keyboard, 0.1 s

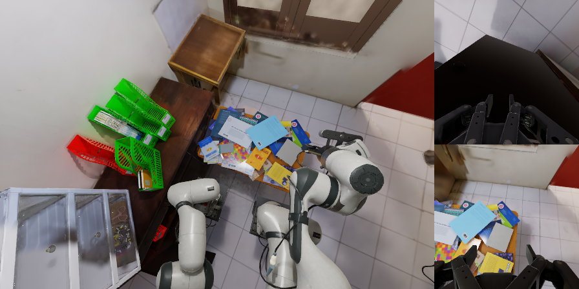R 350 729 187, 16 87 46, 96 -2 -29, 89. L -424 1190 -584, -6 91 40, -99 0 -15, 35. Camera 1128, -14 95 29, 99 15 0

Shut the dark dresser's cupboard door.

L> d2 w14 i1 q1 x1
